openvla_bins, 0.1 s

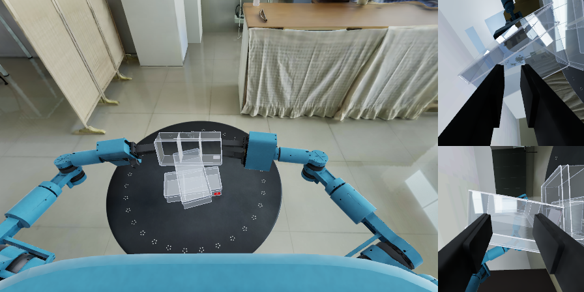R 22 8 692, -99 -10 10, 0 69 72, 42. L -214 8 696, 99 -14 3, 1 33 94, 15. Base. Head 0 50. Camera 730, 0 -66 -75

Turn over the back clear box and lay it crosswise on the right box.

128 128 129 116 129 129 147 128 130 128 114 125 125 56 128 128 128 128 128
